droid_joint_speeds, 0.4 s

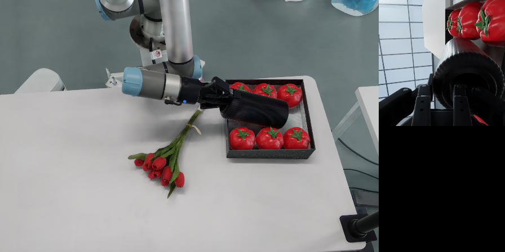R joints 131 -121 -131 29 157 48, 288 400 151, -40 88 -26, 10 -24 -97, 25. Camera 834 496 973, -44 -19 -88, -41 91 1

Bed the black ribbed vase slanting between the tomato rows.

[0.03, -0.02, 0.01, 0.06, -0.02, 0.05, 1.00]
